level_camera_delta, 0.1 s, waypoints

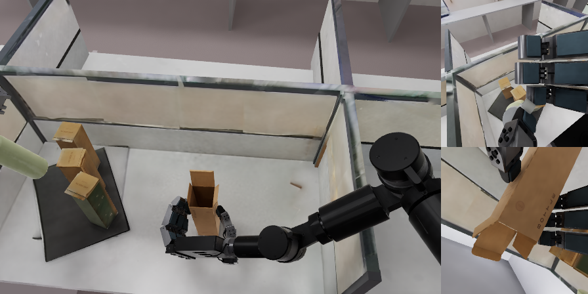R -40 885 427, 12 -6 99, 99 12 -11, 53, tips -107 -57 137, -125 -131 135, -90 -138 135, -66 -156 128. L -482 526 443, -17 77 62, 97 3 23, 0, tips -112 76 121, -89 86 111, -54 88 103, -34 108 97. Camera 1032, 0 81 59, 100 0 0

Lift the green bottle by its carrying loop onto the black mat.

R502500501500501500498t500500500i500500500m501501500r500499500 L487495495500500499500t500500500i499501502m501499499r500500500
